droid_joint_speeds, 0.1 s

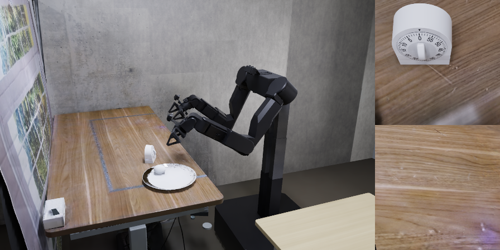R joints -18 12 -2 -111 -4 3 71, 613 -272 114, 84 -10 -53, -1 -99 17, 99. L joints 42 -5 -7 78 18 -15 -76, 735 140 116, 65 -28 -71, -41 -91 -1, 99. Torso joints 60. Base. Camera 1139 1713 792, -28 -90 -34, -95 30 0

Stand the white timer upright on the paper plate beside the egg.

[0.00, 0.00, 0.00, 0.00, 0.00, 0.00, 0.00, 0.01, 0.00, 0.00, 0.00, 0.00, 0.00, 0.00, 0.00, 0.01, 0.000, 0.047, 0.000, 0.00]
